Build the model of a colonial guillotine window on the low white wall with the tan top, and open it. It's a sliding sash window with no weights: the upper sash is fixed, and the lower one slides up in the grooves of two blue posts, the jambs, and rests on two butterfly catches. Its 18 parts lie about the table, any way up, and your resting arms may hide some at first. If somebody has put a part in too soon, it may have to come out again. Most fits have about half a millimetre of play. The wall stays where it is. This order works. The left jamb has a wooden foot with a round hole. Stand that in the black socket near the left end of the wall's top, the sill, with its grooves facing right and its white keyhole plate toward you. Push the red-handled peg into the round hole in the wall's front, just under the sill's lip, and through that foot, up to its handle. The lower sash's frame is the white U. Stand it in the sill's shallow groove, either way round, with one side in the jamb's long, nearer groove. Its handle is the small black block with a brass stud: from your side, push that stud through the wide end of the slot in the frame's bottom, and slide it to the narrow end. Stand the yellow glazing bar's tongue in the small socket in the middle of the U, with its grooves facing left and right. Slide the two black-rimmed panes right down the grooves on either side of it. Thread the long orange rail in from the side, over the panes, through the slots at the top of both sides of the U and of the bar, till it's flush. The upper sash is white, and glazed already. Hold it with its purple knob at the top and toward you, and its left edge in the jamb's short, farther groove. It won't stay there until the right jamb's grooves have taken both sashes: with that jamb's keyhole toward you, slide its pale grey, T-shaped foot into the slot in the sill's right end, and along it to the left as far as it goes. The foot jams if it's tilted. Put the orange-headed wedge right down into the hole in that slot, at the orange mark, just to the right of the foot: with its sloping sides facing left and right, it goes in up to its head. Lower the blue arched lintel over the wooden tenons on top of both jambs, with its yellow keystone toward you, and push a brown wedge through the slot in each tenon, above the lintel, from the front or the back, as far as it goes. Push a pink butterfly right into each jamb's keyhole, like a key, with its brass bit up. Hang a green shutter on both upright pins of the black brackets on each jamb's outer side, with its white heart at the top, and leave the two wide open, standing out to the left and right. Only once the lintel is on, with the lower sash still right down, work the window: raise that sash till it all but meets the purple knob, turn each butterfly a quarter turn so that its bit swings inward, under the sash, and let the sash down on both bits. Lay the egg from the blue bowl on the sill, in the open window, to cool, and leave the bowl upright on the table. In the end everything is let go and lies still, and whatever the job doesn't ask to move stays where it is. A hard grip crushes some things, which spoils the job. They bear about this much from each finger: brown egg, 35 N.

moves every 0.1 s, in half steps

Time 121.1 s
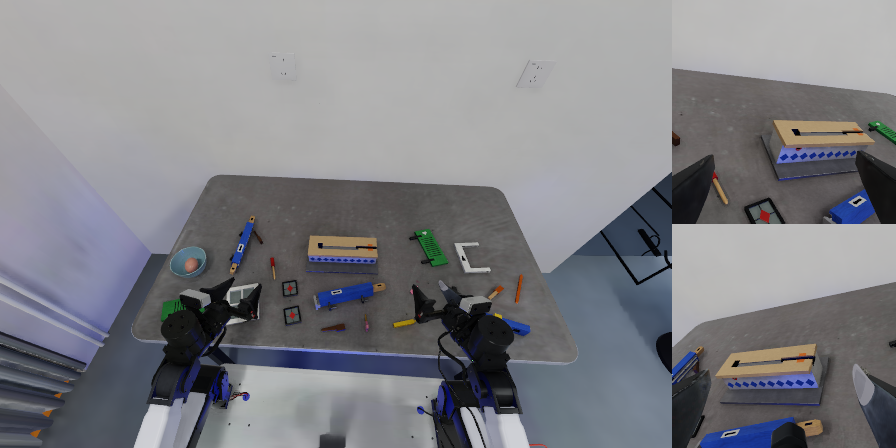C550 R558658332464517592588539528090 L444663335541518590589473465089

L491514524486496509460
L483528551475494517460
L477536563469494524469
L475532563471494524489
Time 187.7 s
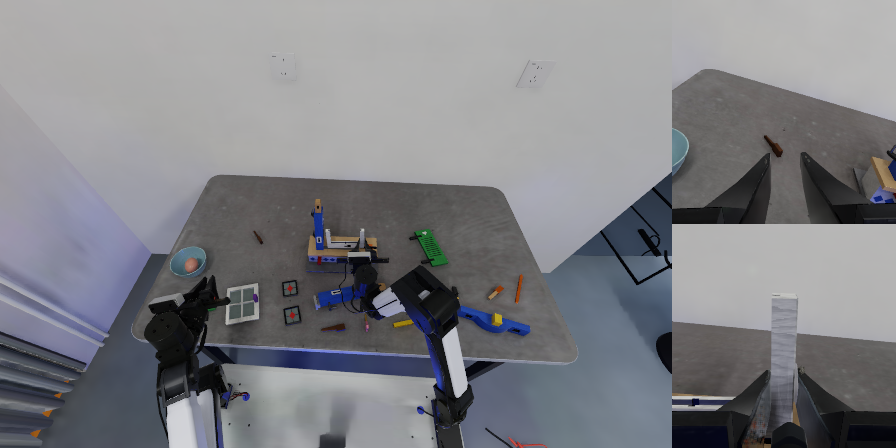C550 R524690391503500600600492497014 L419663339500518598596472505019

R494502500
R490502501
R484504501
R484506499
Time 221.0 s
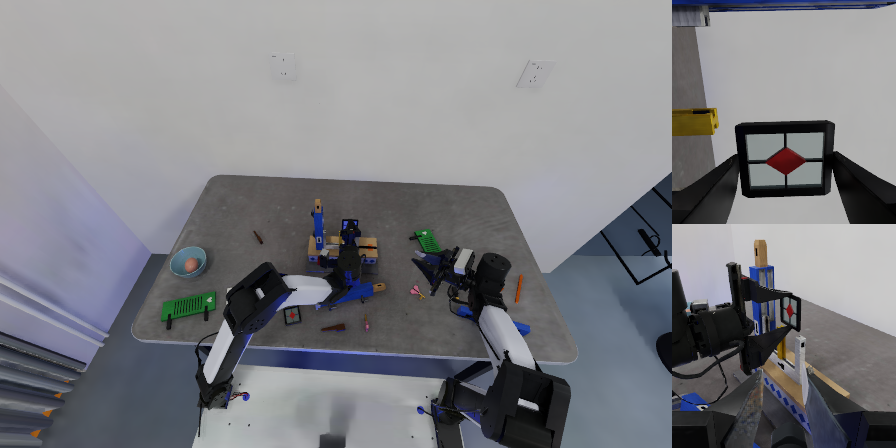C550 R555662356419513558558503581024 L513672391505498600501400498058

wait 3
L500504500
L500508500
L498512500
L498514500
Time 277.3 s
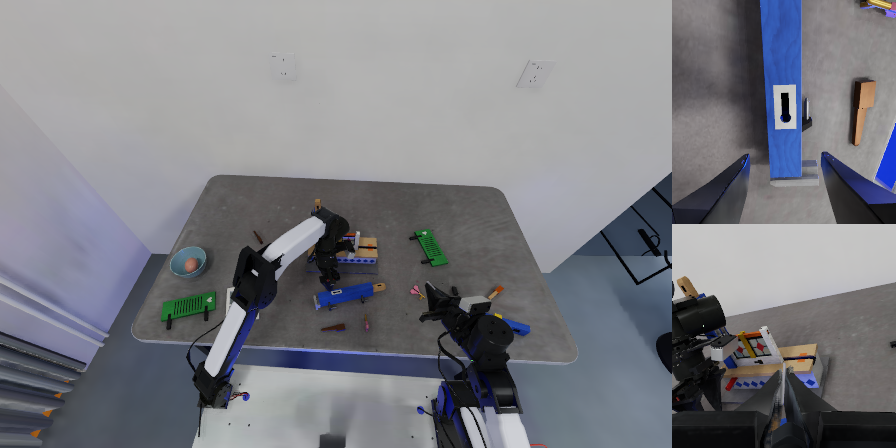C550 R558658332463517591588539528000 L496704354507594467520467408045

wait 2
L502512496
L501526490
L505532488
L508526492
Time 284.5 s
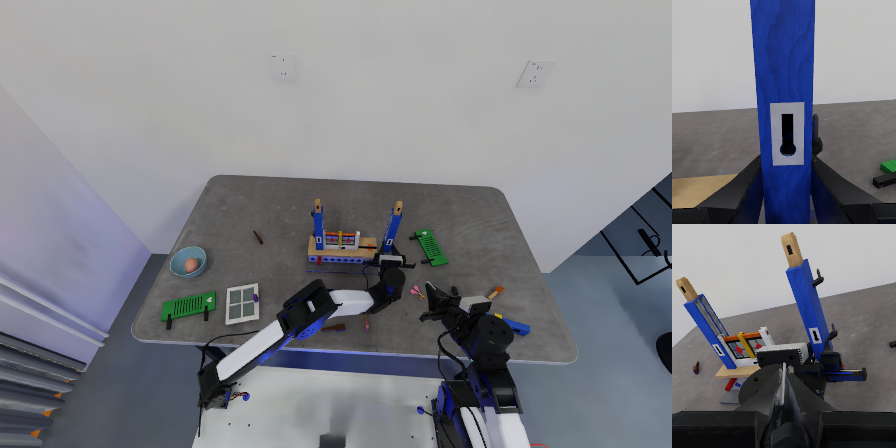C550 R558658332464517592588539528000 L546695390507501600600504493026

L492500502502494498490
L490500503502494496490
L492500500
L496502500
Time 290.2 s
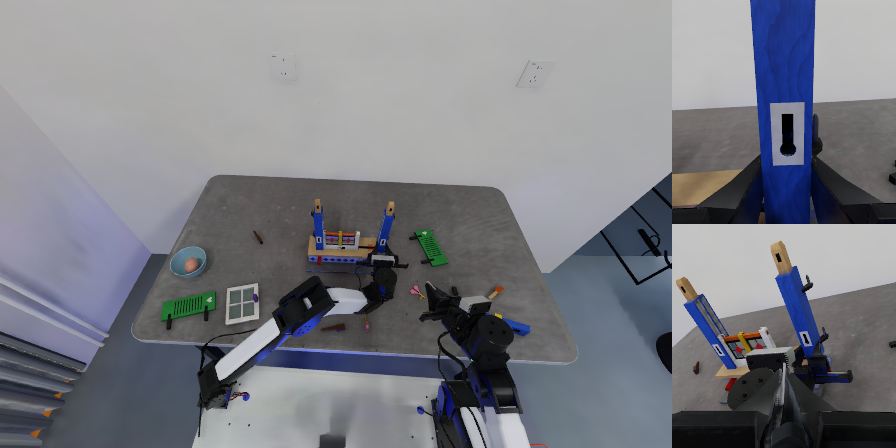C550 R558658332464517592588539528000 L541696391508501600600503492026

L476500501500494500490
L472500501500490500490
L472500501500488500490
L472500501500486500490
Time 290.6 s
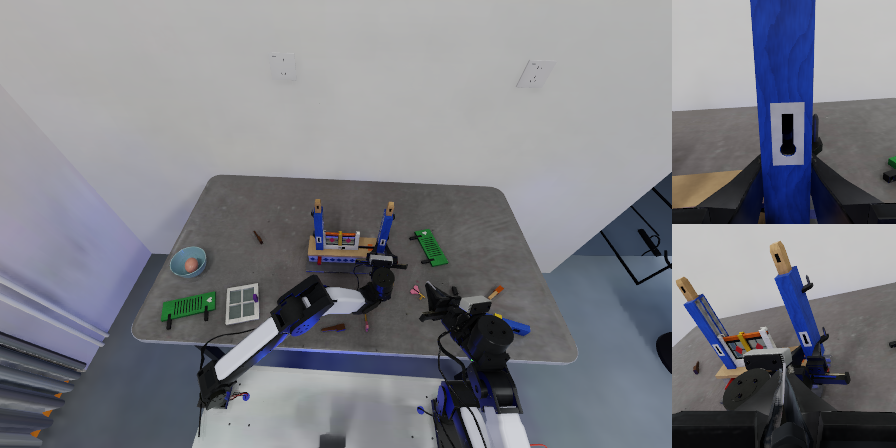C550 R558658332464517592588539528000 L541696391512501599599503488026

L472500501500486500490
L472500501500484502490
L472500501498484502490
L472500501498484502490
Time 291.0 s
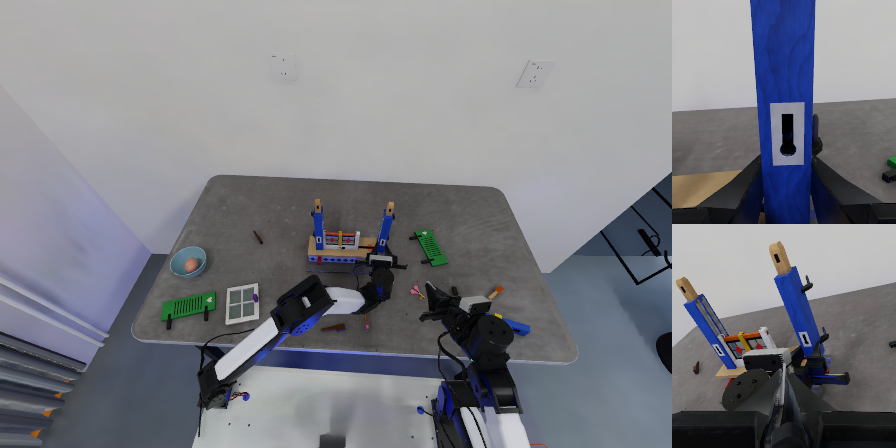C550 R558658332464517592588539528000 L541696391512501599599502488026

L472502501498484502490
L472500501500484500490
L472500501500484500490
L472500501500484502490
L472500501500484502490
L472500503500484502490
L472500503500484502490
L478500501498484502490
L484500501498484502490
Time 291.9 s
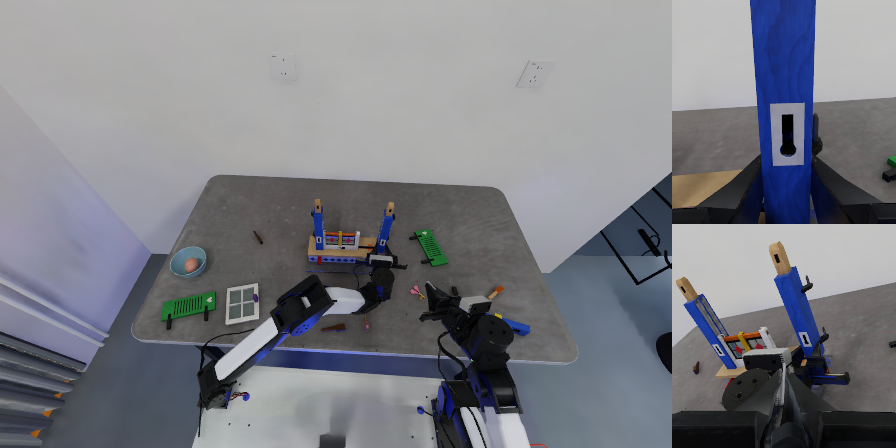C550 R558658332464517592588539528000 L541696391512501599599503488026

L488500501498484500490
L494500500500486500490
L500500500500490498490
L506500498500494500490
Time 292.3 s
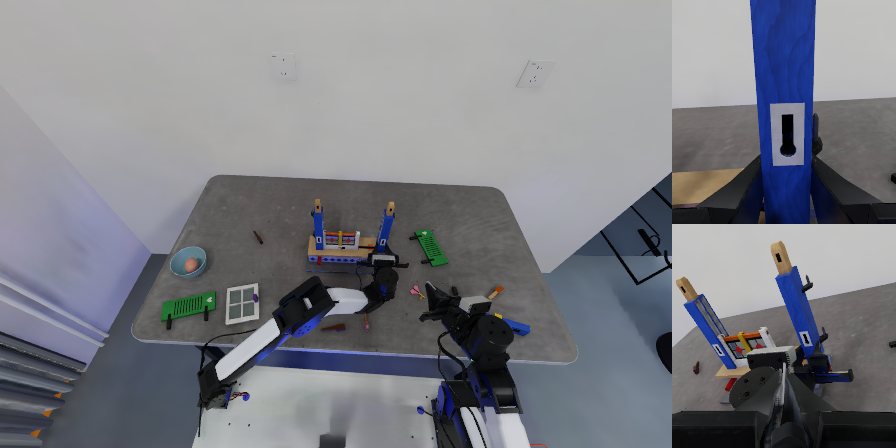C550 R558658332464517592588539528000 L541696391506502600600503494026

L506500498
L506500498
L506500498
L506500498
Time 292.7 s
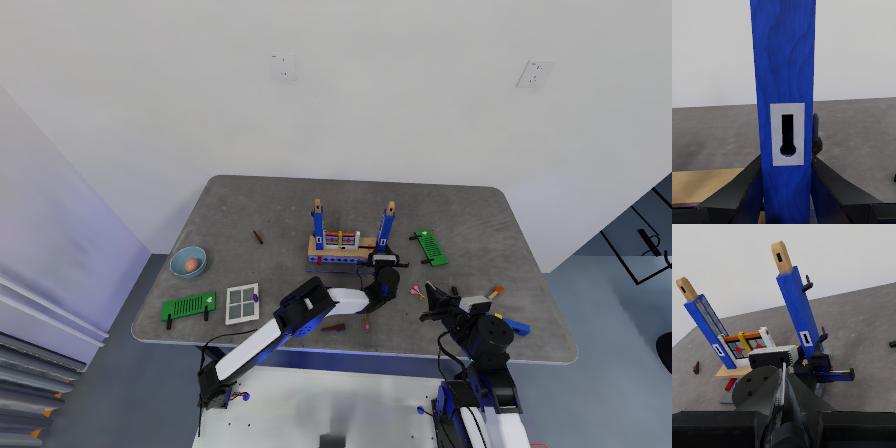C550 R558658332464517592588539528000 L541696391504502600600504496026

L506498498
L504498500
L504500500
L504498500
hold
L498498500
L492498500
L490500501
L490500501
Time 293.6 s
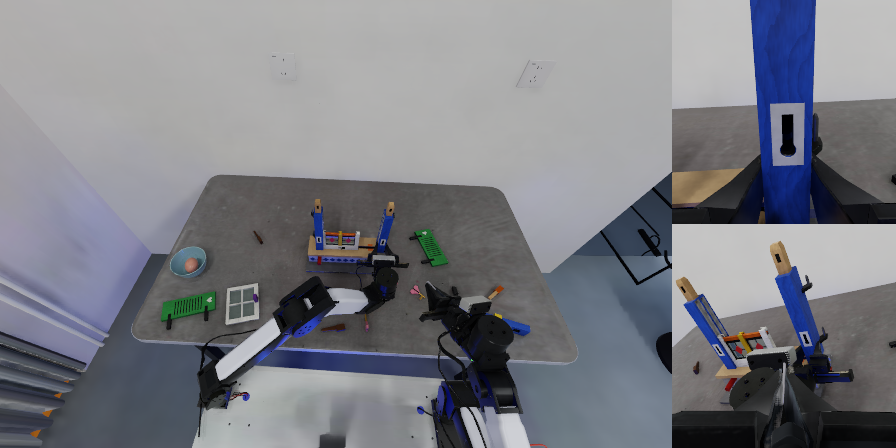C550 R558658332464517592588539528000 L541696391506501600600503494026

L492500500
L492500500
L492500500
L492500500
L492500500
L492500500
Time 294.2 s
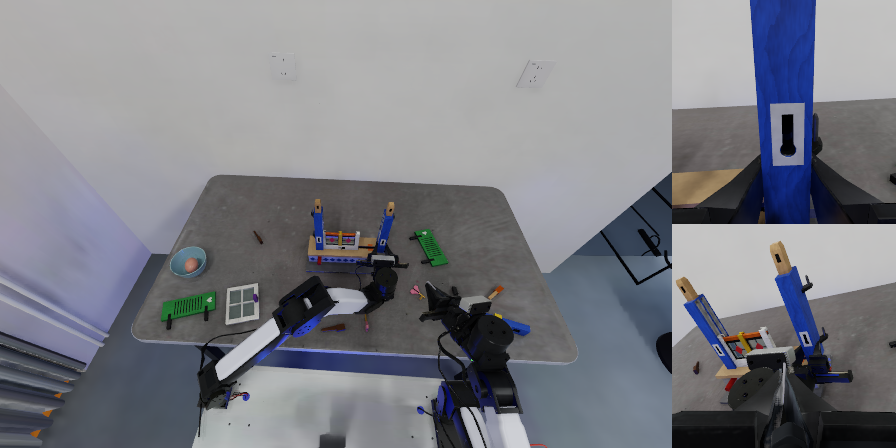C550 R558658332464517592588539528000 L541696391507501600600503493026

L492500500
L492500498
L492500498
L492500500
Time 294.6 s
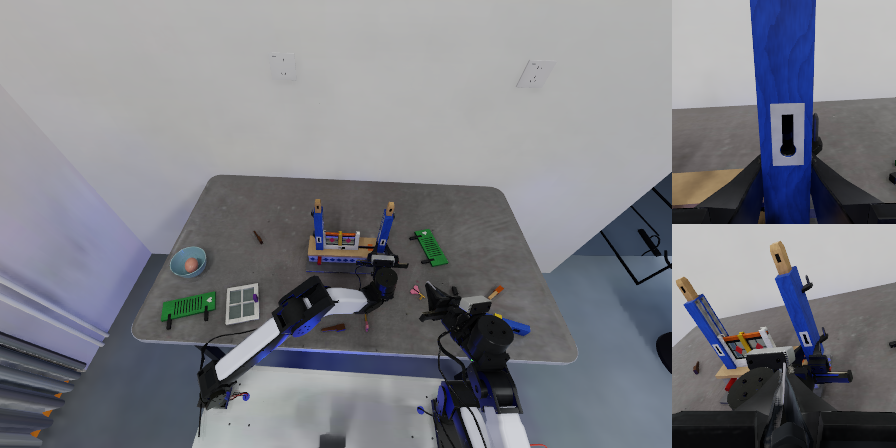C550 R558658332464517592588539528000 L541696391508502600600503492026

L492500500500494500490
L492500500
L492500500500494500490
L498500500500494500490
L504500500500494500490
hold
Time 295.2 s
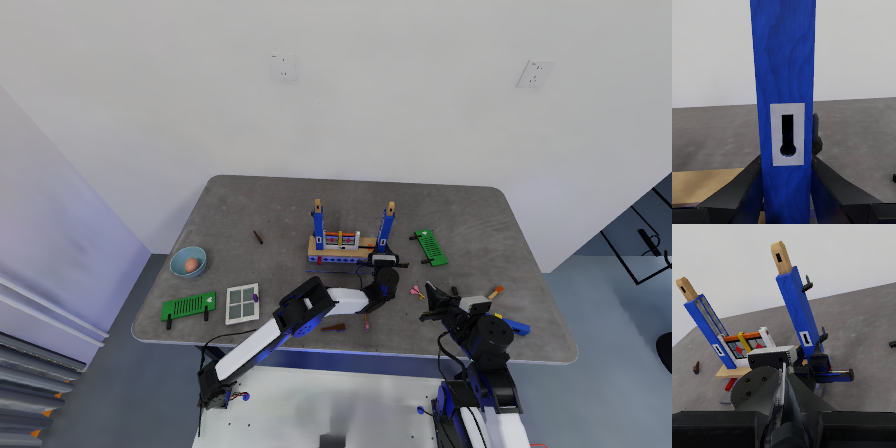C550 R558658332464517592588539528000 L541696391505502600600504495026

hold
hold
hold
hold
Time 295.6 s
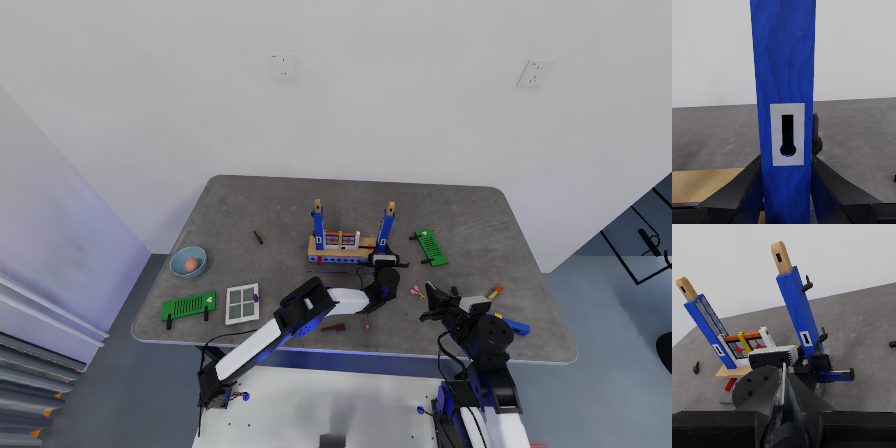C550 R558658332464517592588539528000 L541696391504502600600504496026

hold
hold
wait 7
L500500500
L494500500
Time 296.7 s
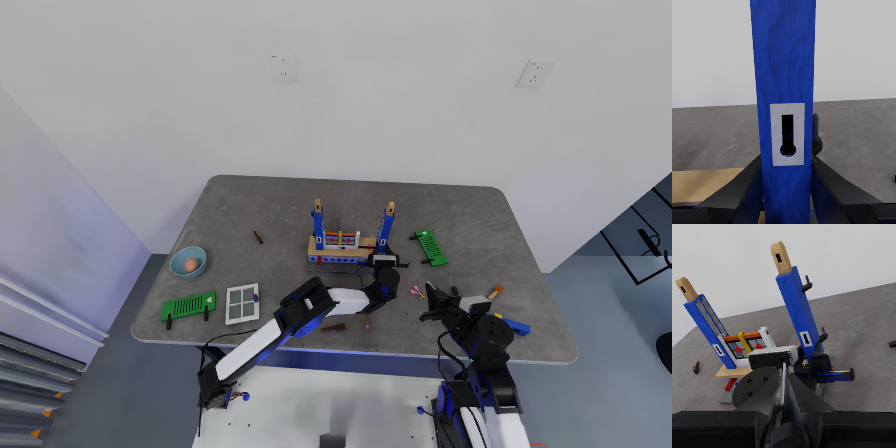C550 R558658332464517592588539528000 L541696391504502600600503496026

L492500500
L492500498
L492500498
L492500500
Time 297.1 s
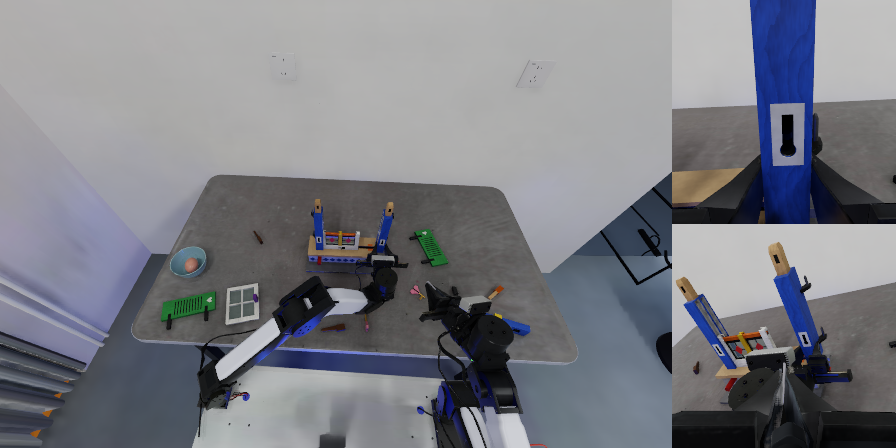C550 R558658332464517592588539528000 L540696391505501600600503495026

L494500500
hold
hold
hold
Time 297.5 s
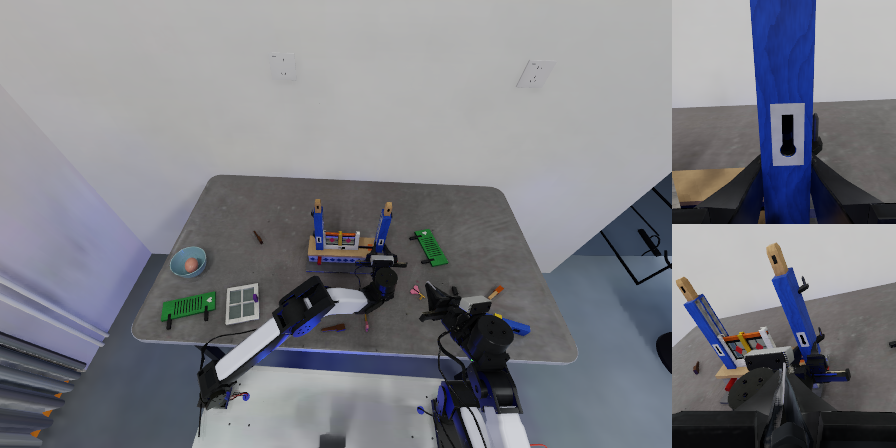C550 R558658332464517592588539528000 L539696391504501600600503496026

hold
hold
hold
L496500500
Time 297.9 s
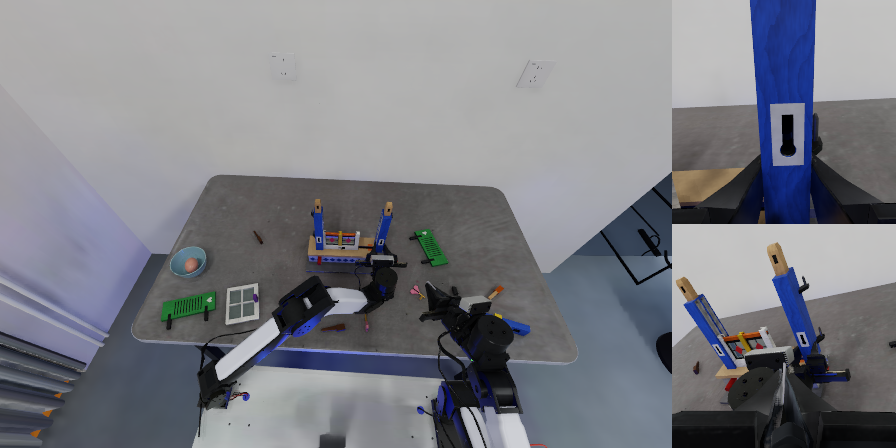C550 R558658332464517592588539528000 L539696391504502600600504496026

L490500501
L486500501
L488500501
L494500500
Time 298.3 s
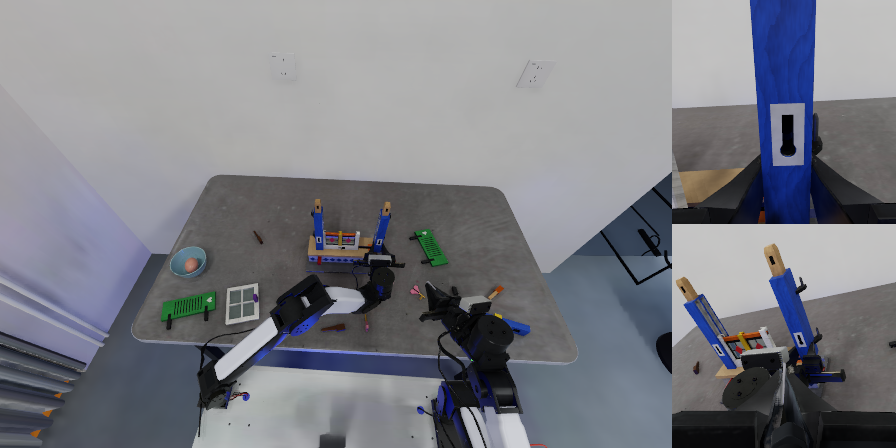C550 R558658332464517592588539528000 L538696391506502600600504494026

L494500500
L494500500
L496500500
L496500498
L496500498
L494500500
L494500500
L496500500
L496500500
L496500500
L496500500
L496500500
L496500500498498500514
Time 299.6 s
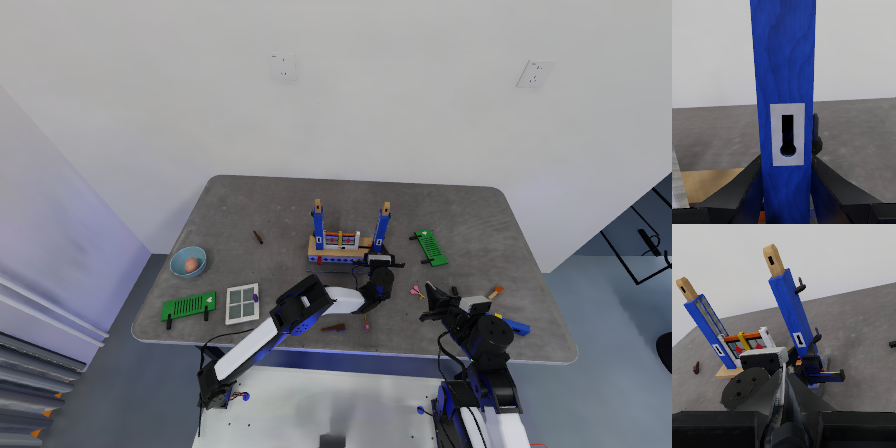C550 R558658332464517592588539528000 L537696391505502600600503495026

L496500500498498500513
L500500500498500500510
L514514499498508504500
L514518499496510506500
